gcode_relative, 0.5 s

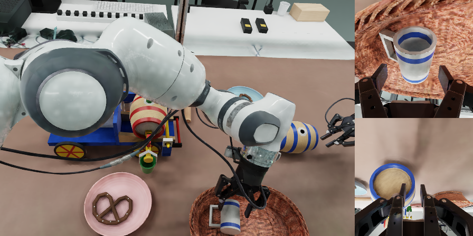R 346 -486 95, -9 64 -76, -99 -16 -1, 26. L 115 -71 75, -47 24 -85, -24 -96 -14, 74. Camera -107 182 745, 65 -14 -75, -9 -99 10

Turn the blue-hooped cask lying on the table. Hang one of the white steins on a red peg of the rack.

T1 G91 G1 X0.0 Y0.0 Z0.0 A0.0 B0.0 C0.0 S25.8
T2 G91 G1 X0.3 Y-0.2 Z-1.2 A0.0 B0.0 C0.0 S74.5
